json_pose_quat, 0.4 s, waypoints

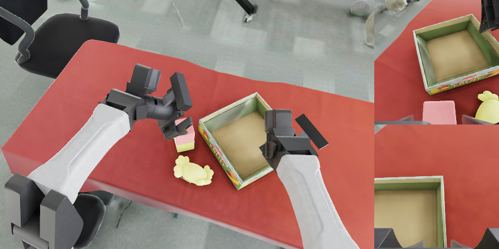R 492 -177 93, 47 -38 -80, -71 -70 -8, 40. L 504 121 158, 45 -63 -63, -86 -50 -12, 74. Camera 151 2 770, 49 14 -86, 28 -96 0
{"right": {"position": [0.492, -0.177, 0.093], "rotation": [0.086, 0.869, -0.378, 0.308], "gripper": 0.040}, "left": {"position": [0.504, 0.121, 0.158], "rotation": [0.166, 0.770, -0.473, 0.395], "gripper": 0.074}}

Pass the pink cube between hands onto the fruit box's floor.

{"right": {"position": [0.482, -0.180, 0.128], "rotation": [0.073, 0.864, -0.378, 0.325]}, "left": {"position": [0.497, 0.132, 0.172], "rotation": [0.215, 0.710, -0.453, 0.494]}}
